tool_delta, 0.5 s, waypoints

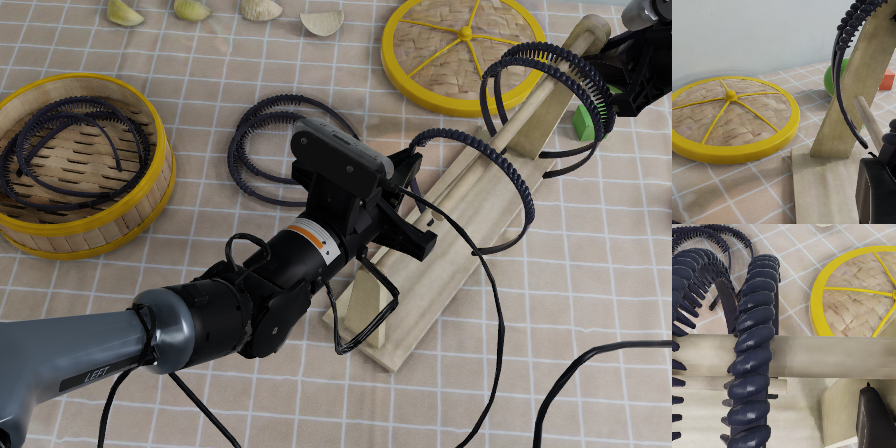R 250 559 512, -61 62 49, 61 -2 79, 11. L 66 578 402, 62 21 76, 78 -5 -62, 2. Camera 753, 0 86 50, 100 0 0

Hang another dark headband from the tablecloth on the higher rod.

R500500500500500500495 L506501566501501494498
